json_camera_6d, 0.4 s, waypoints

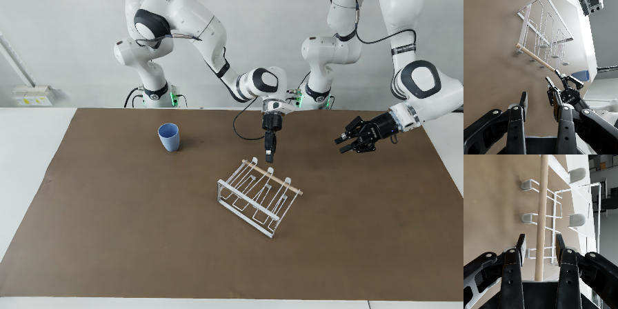R 139 18 973, -9 99 -12, -28 -15 -95, 40. L 361 -30 871, -83 43 37, -56 -68 -47, 39. Camera 883, 2 -59 -81
{"right": {"position": [0.139, 0.018, 0.973], "rotation": [0.955, 0.054, -0.292, -0.282, -0.147, -0.948], "gripper": 0.040}, "left": {"position": [0.361, -0.030, 0.871], "rotation": [-0.050, 0.597, -0.801, -0.562, -0.680, -0.471], "gripper": 0.039}}

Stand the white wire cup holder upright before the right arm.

{"right": {"position": [0.144, 0.020, 0.969], "rotation": [0.953, 0.040, -0.302, -0.292, -0.156, -0.943], "gripper": 0.040}, "left": {"position": [0.365, -0.036, 0.878], "rotation": [-0.064, 0.610, -0.790, -0.574, -0.670, -0.471], "gripper": 0.039}}
